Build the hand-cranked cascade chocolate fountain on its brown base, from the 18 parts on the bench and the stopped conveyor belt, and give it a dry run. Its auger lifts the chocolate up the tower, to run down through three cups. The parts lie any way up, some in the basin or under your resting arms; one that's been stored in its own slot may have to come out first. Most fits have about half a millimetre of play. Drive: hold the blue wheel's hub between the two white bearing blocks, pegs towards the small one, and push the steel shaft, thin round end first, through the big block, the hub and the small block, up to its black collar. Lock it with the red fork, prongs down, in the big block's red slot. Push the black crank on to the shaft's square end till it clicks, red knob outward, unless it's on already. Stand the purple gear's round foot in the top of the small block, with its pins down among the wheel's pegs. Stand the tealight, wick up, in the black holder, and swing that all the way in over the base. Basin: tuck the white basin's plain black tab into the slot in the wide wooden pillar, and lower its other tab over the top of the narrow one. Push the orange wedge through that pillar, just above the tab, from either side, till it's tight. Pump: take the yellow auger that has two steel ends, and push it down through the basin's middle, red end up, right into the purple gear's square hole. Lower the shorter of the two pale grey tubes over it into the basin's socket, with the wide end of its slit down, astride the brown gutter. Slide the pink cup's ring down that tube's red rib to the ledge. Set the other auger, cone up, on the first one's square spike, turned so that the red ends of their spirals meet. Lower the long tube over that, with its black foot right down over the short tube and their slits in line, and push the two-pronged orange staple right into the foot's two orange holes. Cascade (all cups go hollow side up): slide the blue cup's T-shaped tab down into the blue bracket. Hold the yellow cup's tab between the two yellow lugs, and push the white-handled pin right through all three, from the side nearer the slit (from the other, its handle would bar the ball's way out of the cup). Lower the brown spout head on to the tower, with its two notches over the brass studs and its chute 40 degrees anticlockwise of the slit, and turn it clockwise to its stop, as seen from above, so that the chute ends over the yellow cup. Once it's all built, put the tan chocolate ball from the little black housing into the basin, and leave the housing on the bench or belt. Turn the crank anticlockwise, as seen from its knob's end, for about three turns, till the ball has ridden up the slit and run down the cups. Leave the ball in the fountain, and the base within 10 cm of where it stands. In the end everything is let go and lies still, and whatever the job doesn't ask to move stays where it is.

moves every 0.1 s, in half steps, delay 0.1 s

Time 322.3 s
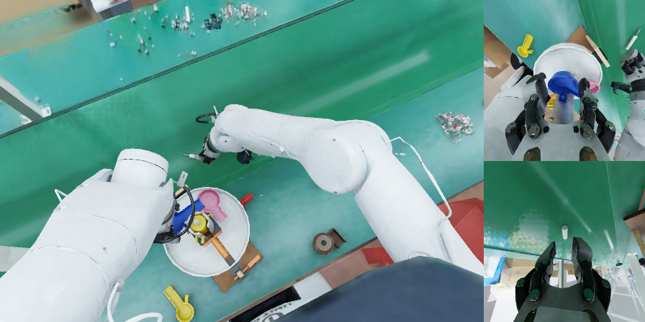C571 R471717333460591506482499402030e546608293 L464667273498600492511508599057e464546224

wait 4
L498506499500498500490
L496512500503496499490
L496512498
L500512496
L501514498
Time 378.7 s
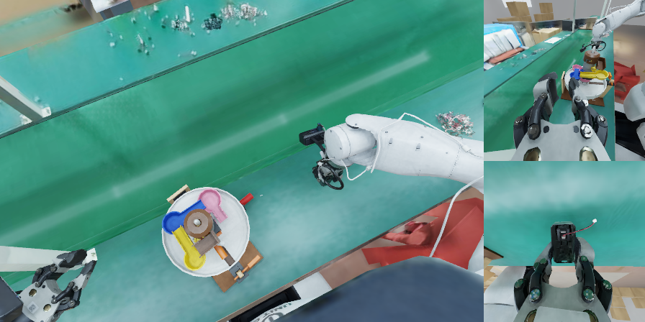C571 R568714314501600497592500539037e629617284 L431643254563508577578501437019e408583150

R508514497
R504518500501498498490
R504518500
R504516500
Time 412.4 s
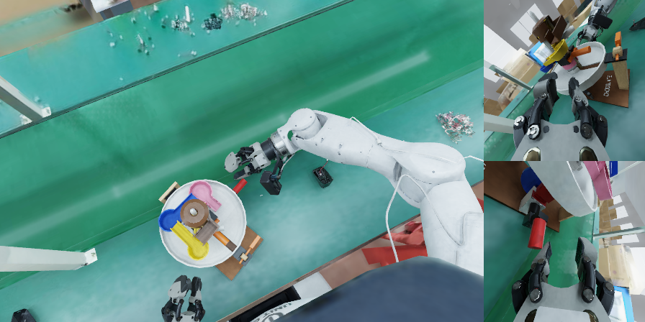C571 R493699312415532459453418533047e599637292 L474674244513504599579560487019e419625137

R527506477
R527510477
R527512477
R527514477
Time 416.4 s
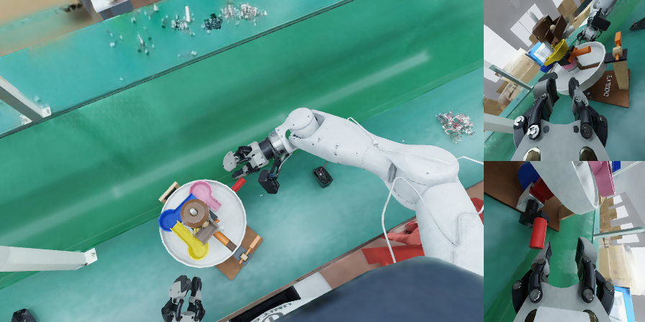C571 R492699313415532459453418533047e597639291 L474674244513504599579560487019e419625137

R525498478
R525506476
R525510476
R526512479
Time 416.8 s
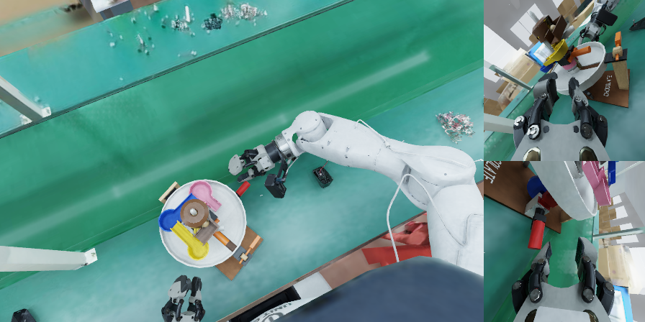C571 R497699309415532459453418533047e603638290 L474674244513504599579560487019e419625137

R527512477
R520512484
R518510484
R518508484
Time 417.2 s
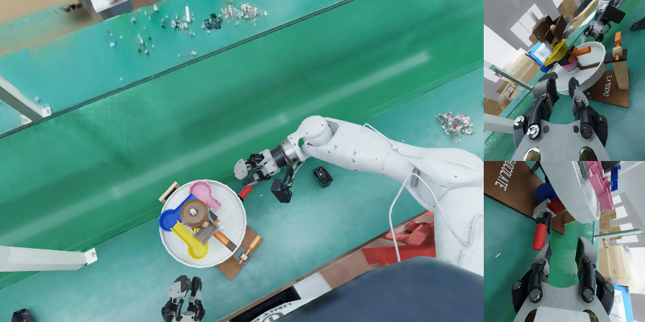C571 R500699307415532459453418533047e607638289 L474674244513504599579560487019e419625137

R520508484
R514508488
R514510488
R514510487
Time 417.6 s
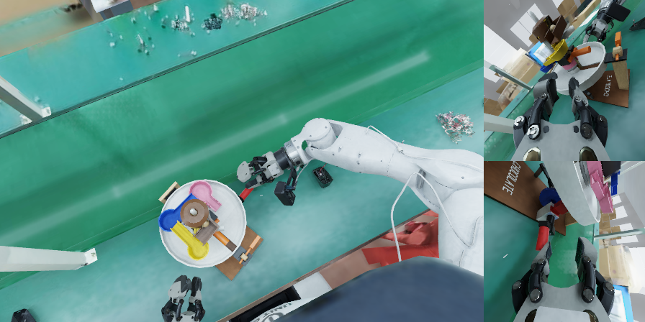C571 R502699305415532459454418533047e610637288 L474674244513504599579560487019e419625137

R517512485
R517512485
R513510490
R508508492
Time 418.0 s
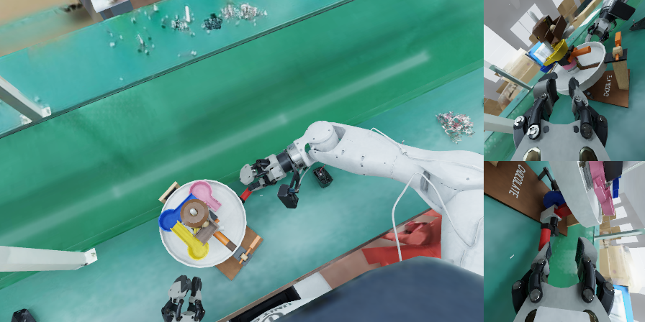C571 R504700304415532459453418533047e611637288 L474674244513504599579560487019e419625137

R504508495
R504508495
R506508496
R506508496
R504508495
R504508495
R506508496
R506508496
R504508495
R504508495
R506506496
R506506496
R504508495
R504508495
R506508496
R504506495
R504508495
R504508495
R506508496
R506506496
R504508495
R504508495
R506508496
R506506496
R509516493
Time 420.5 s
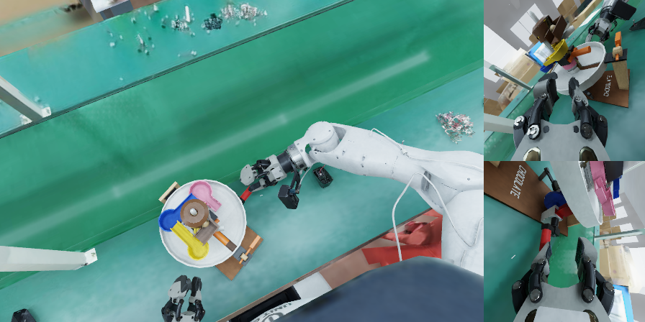C571 R504700303415532459453418533047e612637288 L474674244513504599579560487019e419625137

R513524490
R514534488
R510536491
R505536493
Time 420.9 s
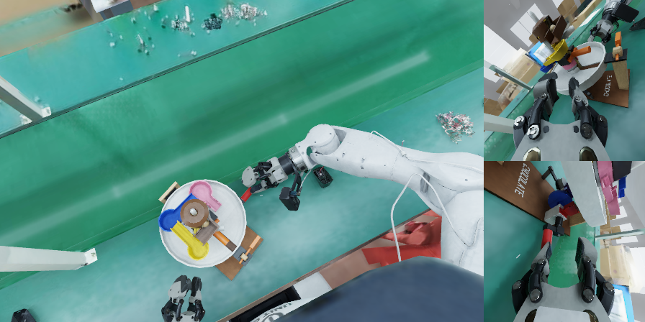C571 R505704302415532459454418533047e611638287 L474674244513504599579560487019e419625137

R502536496
R497534501
R495534502
R491530507
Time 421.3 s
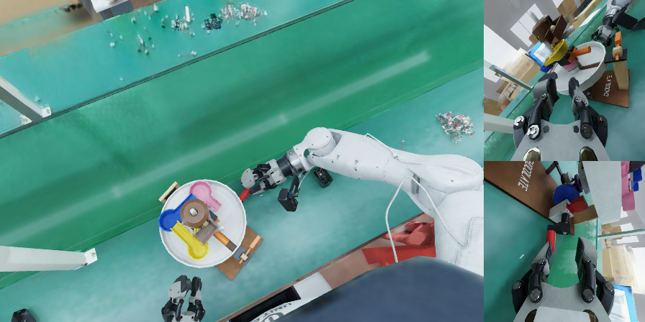C571 R504709303415532459454418533047e607641287 L474674244513504599579560487019e419625137

R488528508
R487522510
R491516507
R493512506
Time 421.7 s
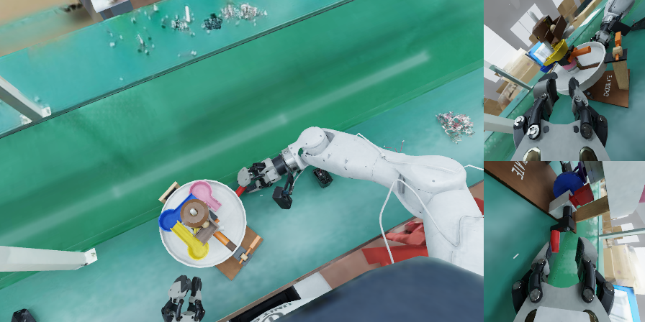C571 R501713305415532459453418533047e602643288 L474674244513504599579560487019e419625137

R497508503
R494506504
R493506506
R491506507
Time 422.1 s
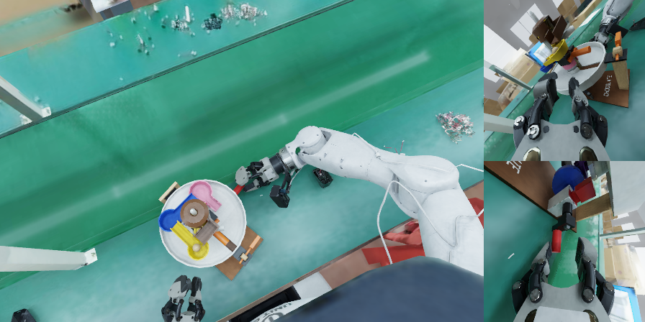C571 R499714307415532459453418533047e599644288 L474674244513504599579560487019e419625137

R492506508
R496504505
R499504502
hold
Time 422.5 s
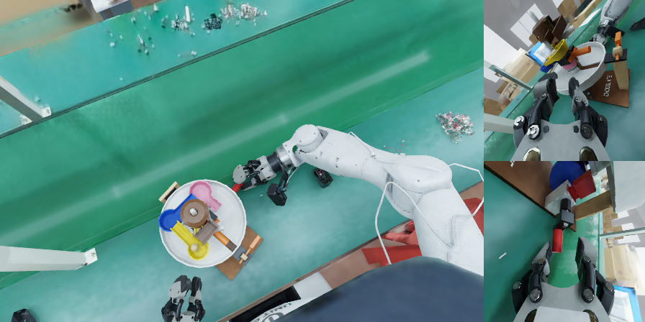C571 R498714308415532459453418533047e596645288 L474674244513504599579560487019e419625137

R503504499
R503502499
R503502499
R503502499
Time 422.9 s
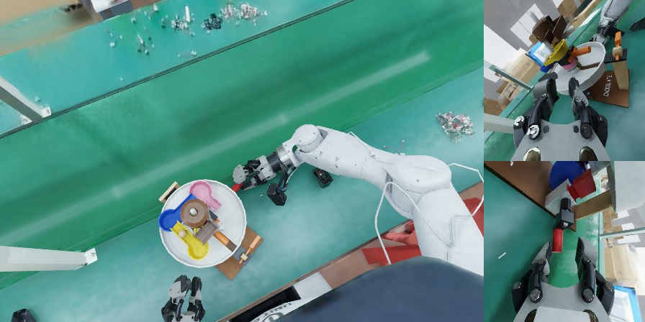C571 R498714308415532459453418533047e596645288 L474674244513504599579560487019e419625137

hold
hold
hold
hold
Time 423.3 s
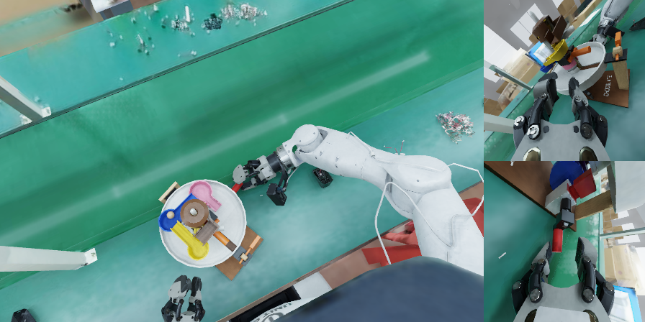C571 R498714308415532459453418533047e596645288 L474674244513504599579560487019e419625137

hold
hold
hold
hold
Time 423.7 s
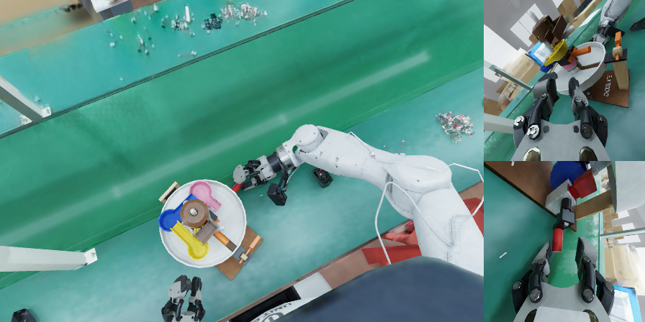C571 R498715308415532459453418533047e596645288 L474674244513504599579560487019e419625137

hold
hold
hold
hold
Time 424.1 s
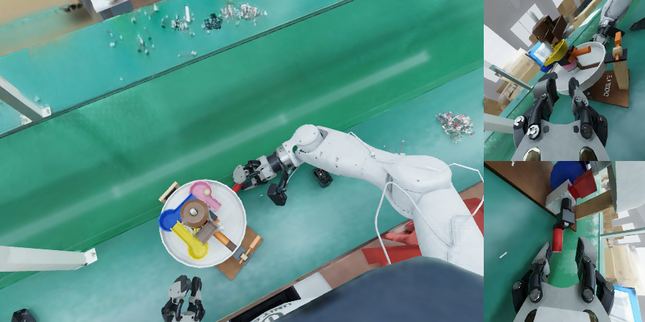C571 R498715308415532459453418533047e596645288 L474674244513504599579560487019e419625137

hold
hold
hold
hold
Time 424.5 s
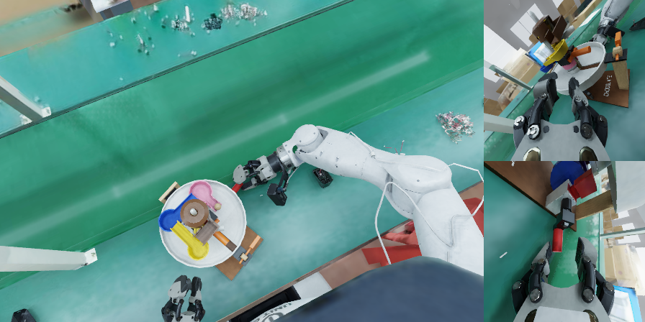C571 R498715308415532459453418533047e596645288 L474674244513504599579560487019e419625137

hold
hold
hold
hold
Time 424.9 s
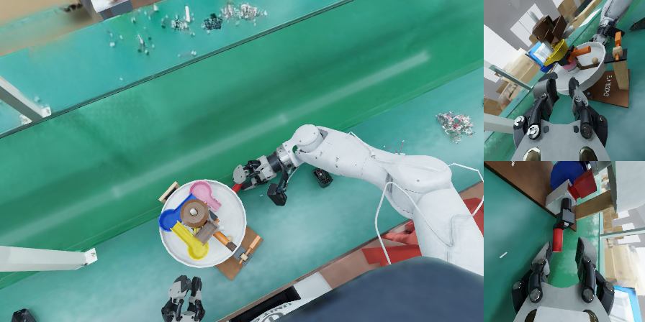C571 R498715308415532459453418533047e596645288 L474674244513504599579560487019e419625137

hold
hold
hold
hold
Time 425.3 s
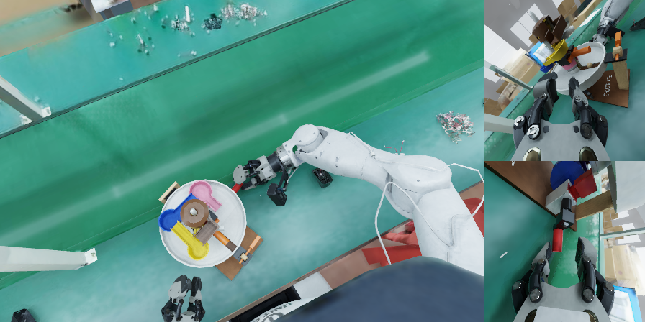C571 R498715308415532459453418533047e596645288 L474674244513504599579560487019e419625137

hold
hold
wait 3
R513502510
R528504521
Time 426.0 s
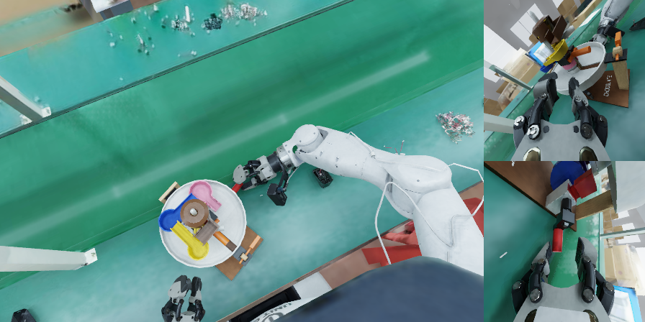C571 R499714308415532458453418533047e597645288 L474674244513504599579560487019e419625137

R542502533
R547494537
R530494528
R531476524
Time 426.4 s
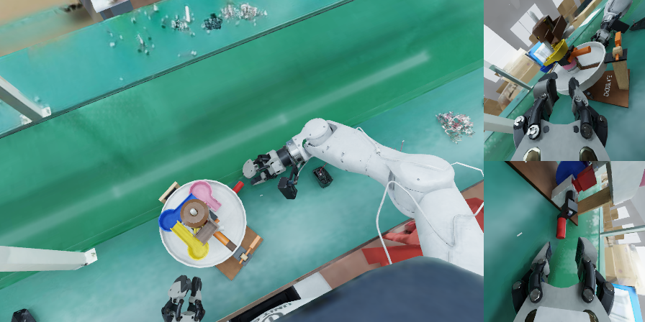C571 R507715313415533458452419533047e598644289 L474674244513504599579560487019e419625137

R540454524
R540454528
R528462521
R513478510
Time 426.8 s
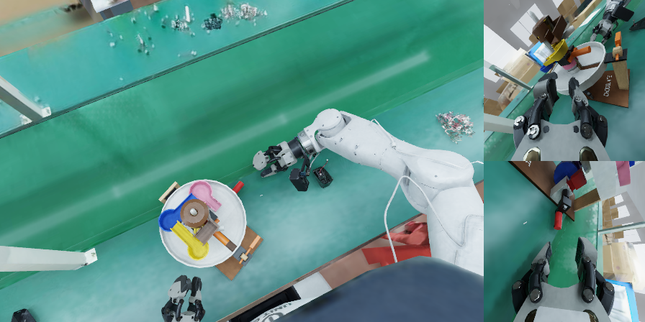C571 R515707317415533458452419533047e604640289 L474674244513504599579560487019e419625137

R504490506
R497496501
R497496501
R498498504
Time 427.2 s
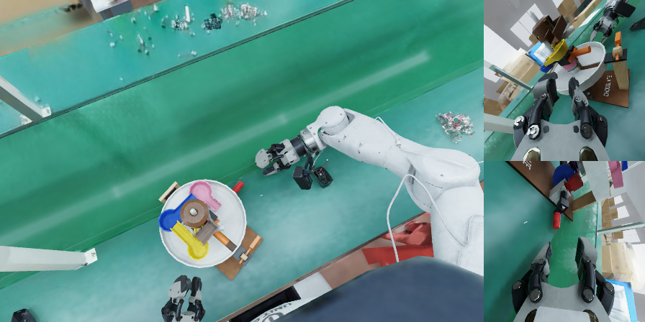C571 R515706317415533458452419533047e605639289 L474674244513504599579560487019e419625137

R498498504
R498498504
R497496501
R497496501
R497498503
R498498504
R498498504
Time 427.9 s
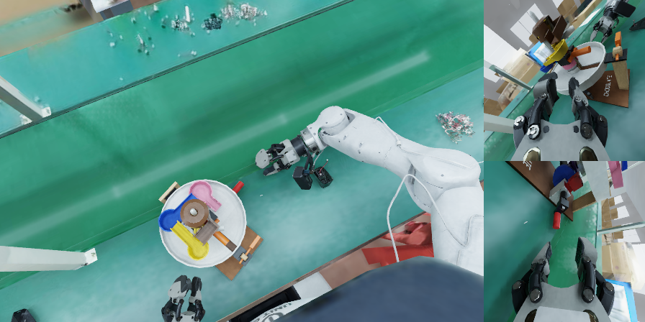C571 R515706318415533458452419533047e605639289 L474674244513504599579560487019e419625137

R497498503
R497496503
R497496503
R497496501
R497498501
hold
R498498504
R498498504
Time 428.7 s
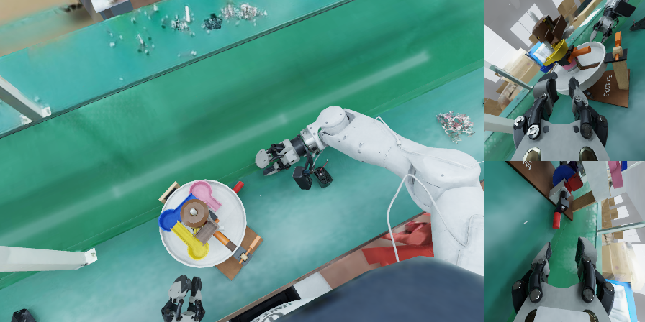C571 R515706318415533458452419533047e605639289 L474674244513504599579560487019e419625137

R498498504
R497498501
R497498501
R497498501
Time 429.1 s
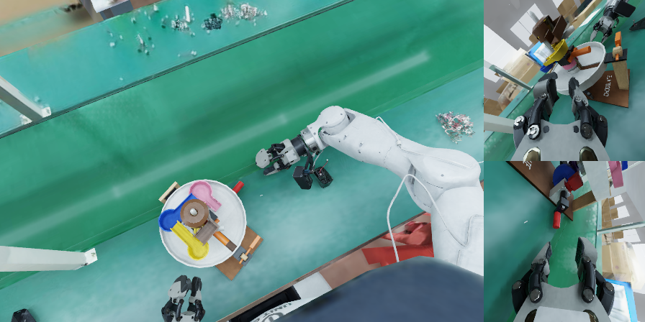C571 R515706318415533458452419533047e605639289 L474674244513504599579560487019e419625137

R497498503
R497498503
R497498501
R497498501
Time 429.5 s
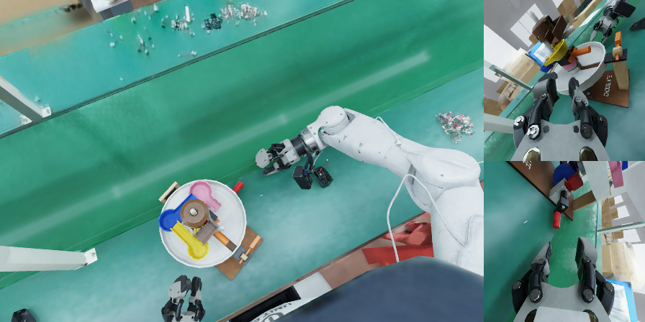C571 R515706318415533458452419533047e605639289 L474674244513504599579560487019e419625137

R497498501
R497498501
R497498501
